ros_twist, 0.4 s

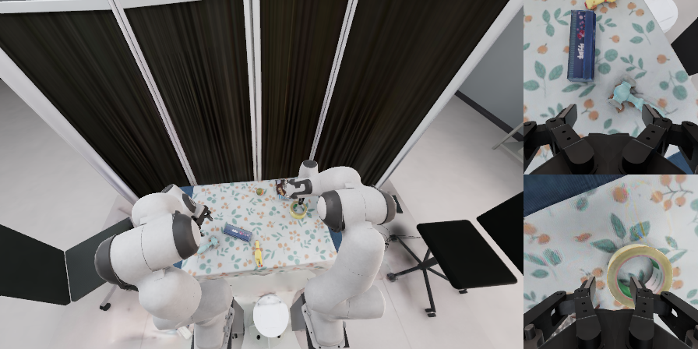R 558 -233 83, 0 0 -100, -95 30 0, 46. L 375 314 123, -14 -35 -93, -93 37 -1, 85. Camera -95 15 1133, 64 -1 -77, -3 -100 -2

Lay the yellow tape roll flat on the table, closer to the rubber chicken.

right_twist: {linear: {x: 0.000, y: 0.003, z: -0.034}, angular: {x: 0.00, y: 0.00, z: 0.00}}
right_gripper: {position: 0.046}
left_twist: {linear: {x: 0.000, y: 0.000, z: 0.000}, angular: {x: 0.00, y: 0.00, z: 0.00}}
left_gripper: {position: 0.085}
